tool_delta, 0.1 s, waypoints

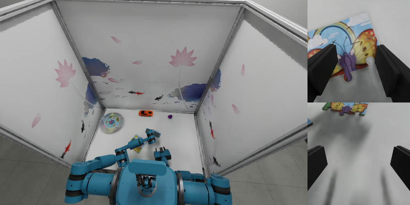R 80 1235 452, -13 63 77, 99 -1 17, 72. L 31 1249 628, 18 88 43, 92 1 -39, 44. Camera 1294, 1 76 65, 100 -1 0

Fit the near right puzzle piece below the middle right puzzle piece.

R500500500501500499500 L492497495499500502499
